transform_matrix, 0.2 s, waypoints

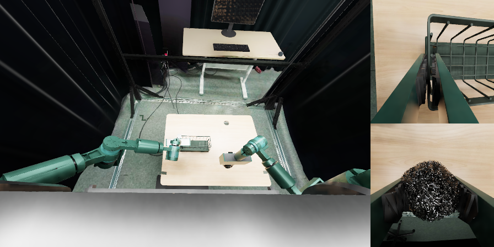R 230 -293 151, -1 0 -100, 2 -100 0, 48. L 388 19 109, 36 -7 -93, 1 -100 8, 6. Base. Camera 60 1 987, 48 -2 -88, 1 -100 2
right matrix: 1.000 0.016 -0.005 0.230 0.016 -1.000 -0.002 -0.293 -0.005 0.002 -1.000 0.151; gripper: 0.048
left matrix: 0.935 0.015 0.355 0.388 0.041 -0.997 -0.067 0.019 0.353 0.077 -0.932 0.109; gripper: 0.006
base: 0.000 0.000 0.000

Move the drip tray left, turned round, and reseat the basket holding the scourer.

right matrix: 1.000 0.016 -0.004 0.230 0.016 -1.000 -0.002 -0.293 -0.004 0.002 -1.000 0.151; gripper: 0.045
left matrix: 0.936 0.014 0.353 0.386 0.046 -0.996 -0.081 0.020 0.350 0.091 -0.932 0.104; gripper: 0.000
